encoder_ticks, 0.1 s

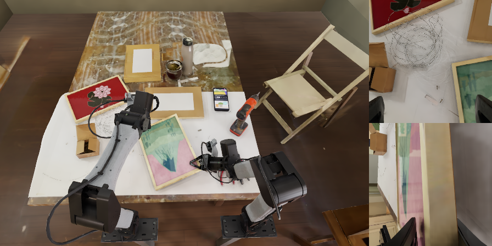R joints 15 92 22 24 -48 36, 254 -31 46, 25 84 -49, 14 -53 -84, 33. L joints -14 82 74 -50 -30 -15, 360 227 234, 57 38 -73, 27 -92 -27, 80. Camera -128 40 929, 56 -3 -83, -3 -100 2
2222,3096,2295,2321,1504,2452,33,1889,2977,2894,1476,1703,1875,80

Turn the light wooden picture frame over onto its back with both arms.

2224,3109,2301,2273,1540,2383,36,1889,2975,2893,1479,1702,1873,80
